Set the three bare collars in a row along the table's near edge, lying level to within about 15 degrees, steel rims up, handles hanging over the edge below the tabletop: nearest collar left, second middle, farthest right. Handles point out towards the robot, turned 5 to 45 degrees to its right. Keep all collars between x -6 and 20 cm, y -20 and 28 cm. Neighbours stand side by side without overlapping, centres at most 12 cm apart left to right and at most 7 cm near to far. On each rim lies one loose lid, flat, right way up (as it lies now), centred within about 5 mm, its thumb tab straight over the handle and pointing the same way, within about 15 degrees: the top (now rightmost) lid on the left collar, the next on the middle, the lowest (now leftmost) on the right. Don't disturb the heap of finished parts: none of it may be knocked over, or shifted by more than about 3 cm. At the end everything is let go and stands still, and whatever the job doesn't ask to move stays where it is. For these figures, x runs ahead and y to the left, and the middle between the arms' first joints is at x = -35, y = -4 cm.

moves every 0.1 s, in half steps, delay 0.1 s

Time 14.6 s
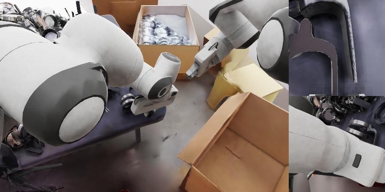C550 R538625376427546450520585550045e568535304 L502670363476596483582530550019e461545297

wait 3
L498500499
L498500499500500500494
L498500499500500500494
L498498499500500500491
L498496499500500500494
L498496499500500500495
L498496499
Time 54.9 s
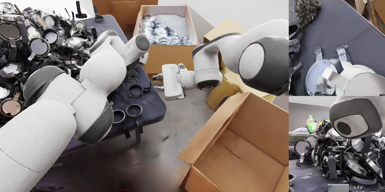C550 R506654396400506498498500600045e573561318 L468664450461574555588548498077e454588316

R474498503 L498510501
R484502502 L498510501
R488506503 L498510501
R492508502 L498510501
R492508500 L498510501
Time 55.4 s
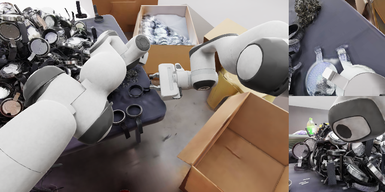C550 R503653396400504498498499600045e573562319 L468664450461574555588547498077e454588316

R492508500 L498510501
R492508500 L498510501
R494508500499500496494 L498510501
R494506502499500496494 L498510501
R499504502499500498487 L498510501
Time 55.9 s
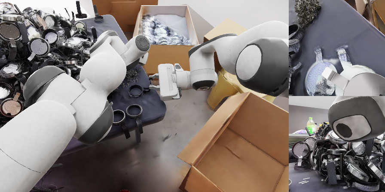C550 R502654396400505498498499600036e572562319 L468664450462574556588547498077e454588316

R501502502499500498487 L498510501
R502500501498500501487 L498510501
R502500501498500501488 L498510501
R502500499498500501494 L498510501
R502500499498500501494 L498510501
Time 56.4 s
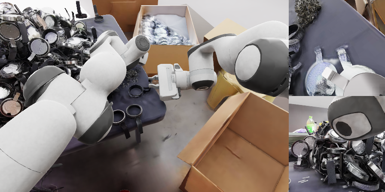C550 R502654396400505498498499600020e572562319 L468664450462574556588547499077e454588316

R502478499498500501494 L498510501
R502460499498500501504 L498510501
R502456499 L498510501
R505446495487504499500 L498510501
R508442490479508499500 L498510501
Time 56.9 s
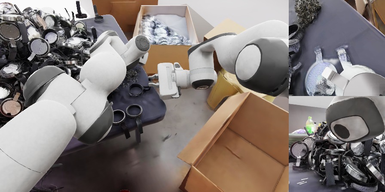C550 R502652397400505498498500600020e572561319 L468664450462574556588547499077e454588316

R510442483477508500500 L498510501
R512448476477508498500 L498510501
R513456472477508498500 L498510501
R513460470477510498500 L498510501
R513462470477510498500 L498510501
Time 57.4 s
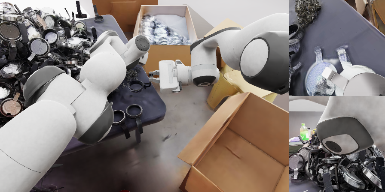C550 R502646398400504502503513599020e572557317 L468664450462574556588547499077e454588316

R512464468477510498500 L498510501
R513464470479510497500 L498510501
R509468471485506498500 L498510501
R507472473491504498500 L498510501
R506476476495502497500 L498510501
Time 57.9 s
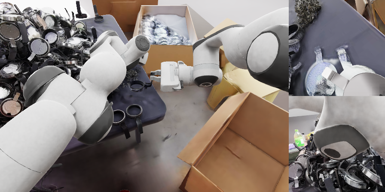C550 R504644397400504507507524597020e573553315 L468664450462574556588547499077e454588316

R504480478 L498510501
R504480478 L498510501
R505480480 L498510501
R505482480 L498510501
R504488482 L498510501
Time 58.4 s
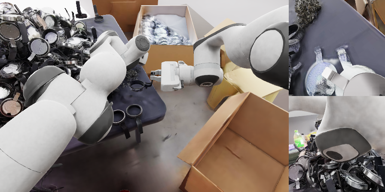C550 R504642396400504507508525597020e573551314 L468664450462574556588547499077e454588316

R503496487 L498510501
R500502492 L498510501
R498506499 L498510501
R499506502 L498510501
R499504504 L498510501
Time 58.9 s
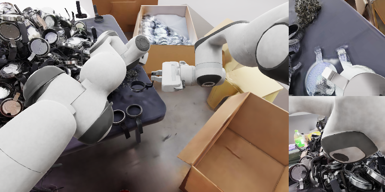C550 R504640394400506507509526596020e573547312 L468664450462574556588547499077e454588316

R500504506 L498510501
R500504506 L498510501
R500504506 L498510501
R500504506 L498510501
R500504506 L498510501
R500504506 L498510501
R500504506 L498510501
R500504506 L498510501
R499504504 L498510501
R499504502 L498510501
L498510501
L498510501
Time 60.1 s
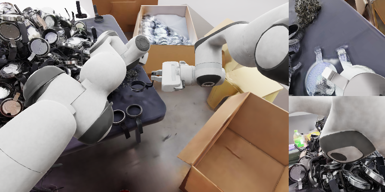C550 R505641394400506508509526596020e574548313 L468664450462574556588547499077e454588316

L498510501
R498498499 L498510501
R497498497 L498510501
R504492491484506502500 L498510501
R510486483470512504500 L498512501
R516482475458518505500 L504512499
R521476463451520503500 L510512499
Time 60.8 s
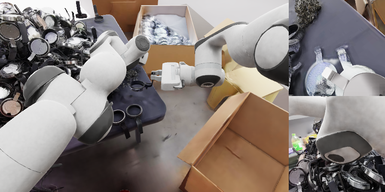C550 R504641395401504510511533594020e574548313 L468664450462574556588547499077e454588316

R525474454449520503500 L522512498
R528470449447522502500 L535512499
R529472445447522502500 L543512499
R528476441447522504500 L546512500
R527480439448520506500 L544512503
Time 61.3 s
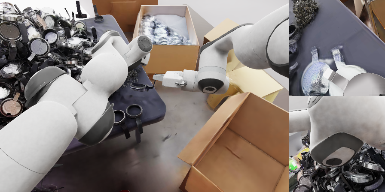C550 R507639391402502522518561577020e575543309 L471664450462574556588547499077e455589316

R527482437448520506500 L540512504
R527484437446522508500 L536512505
R525482438446522508500 L535512505
R525482438449522510500 L526512505
R524482436449520510500 L518512506
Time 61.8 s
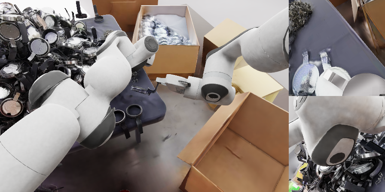C550 R510638384406502533520583551020e577537304 L476664449461573556588548499076e455592316

R524484436449520511500 L510512506
R526486435450522513500 L506512507
R525490438450522513500 L506512507
R524494436450522515500 L506510507
R522498436451520517500 L506488509504494484500
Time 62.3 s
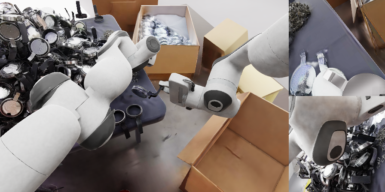C550 R513638377410503544514597521020e577532300 L477664449461573556588548499076e455594316

R521500439451520517500 L507468511506486469500
R521500439453520519500 L521462494508480459500
R519498441454520521500 L536454478508476452500
R519498441454520523500 L545446461507474448500
R518498443455522525500 L554444448505474449500e538380471
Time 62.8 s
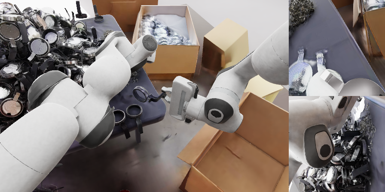C550 R515641370416505554500600491020e578529298 L479664449468576557594533510076e455591316

R519504445457522526500 L558444439505472449500e536380465
R517512446457522526500 L555446436503474449500
R515520448460520527500 L538452450501482465500
R514524451460520529500 L522460465500490477500
R511530456461522533500 L509466481498494486500
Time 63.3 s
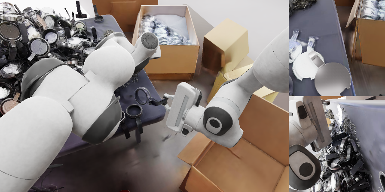C550 R516644364423507564480592466020e579529297 L488659441479580556596507525076e460578312

R508536459462522535500 L506470492499496490500
R507542463462522537500 L507472496500498492500
R505546465462524537500 L510470499500500492500
R504548470463524539500 L510472497500500494500
R501548473463524539500 L508480498
